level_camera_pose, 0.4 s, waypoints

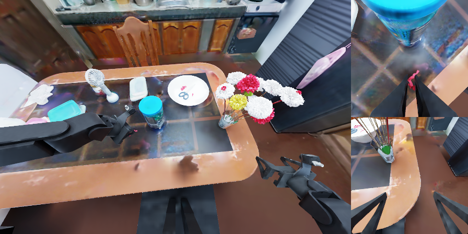R 391 432 50, 1 62 79, 100 0 -1, 99. L -199 418 167, 25 93 28, 75 -1 -66, 15. Base. Camera 533, 0 87 50, 100 0 0
R598608262501562579600500499099 L450604292525593528575499434015 B500500500

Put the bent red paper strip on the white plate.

R598608262501562579600499499099 L460584299521594528580500440000
